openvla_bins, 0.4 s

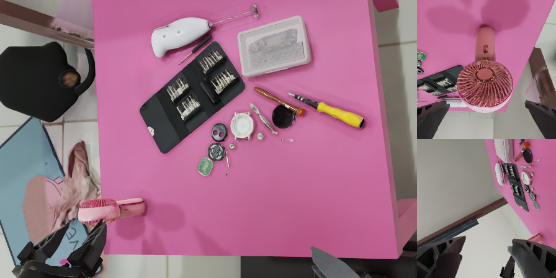R 123 143 508, -57 -61 55, 28 48 83, 49. L -208 144 749, 35 -63 70, -85 10 52, 77. Camera 701, -50 -4 -87

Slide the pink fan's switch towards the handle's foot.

128 128 128 128 128 128 161 118 136 109 118 128 134 255
